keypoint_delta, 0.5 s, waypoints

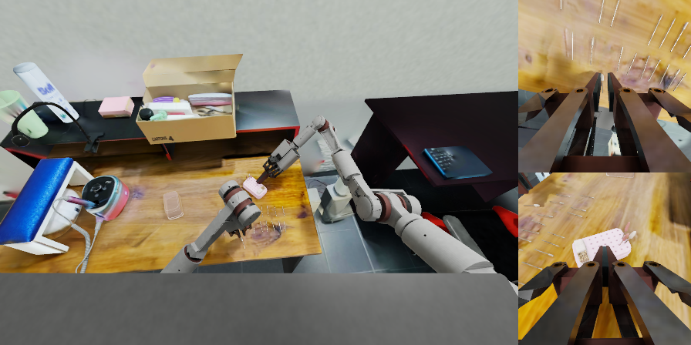R 10 722 470, -63 71 -31, -44 -1 90, 0. L -57 713 248, 1 100 5, 93 -3 37, 10. Base. Head 0 55. Camera 765, 1 82 58, 100 -1 0

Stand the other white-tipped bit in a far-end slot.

R500502498501501500501501500 L498511500503500496495500492 B500500499 E500499
